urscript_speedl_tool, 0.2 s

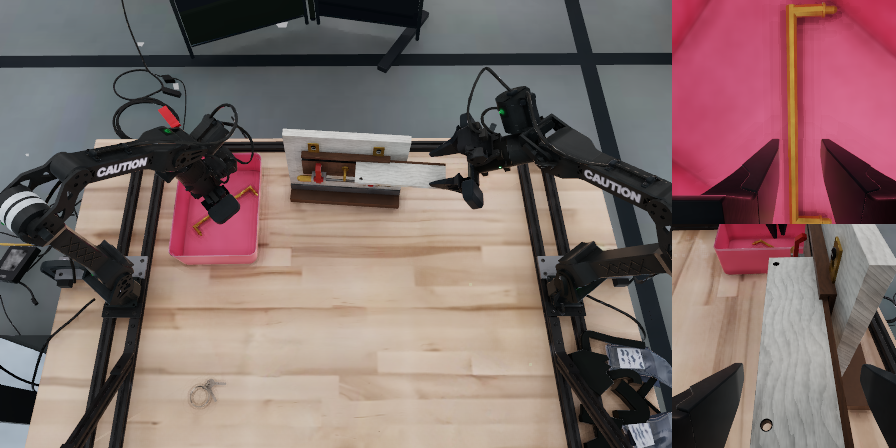R 190 848 504, -84 54 7, 7 -2 100, 63. L -269 983 511, 14 99 10, 64 -1 -77, 21. Camera 1041, -1 91 41, 100 1 0

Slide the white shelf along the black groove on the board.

speedl(in_tool([-0.031, 0.003, -0.043, -0.06, 0.01, 0.01]), a=5) # right
rq_move(182) # right
speedl(in_tool([0.000, 0.000, 0.000, 0.00, 0.00, 0.00]), a=5) # left
rq_move(192) # left
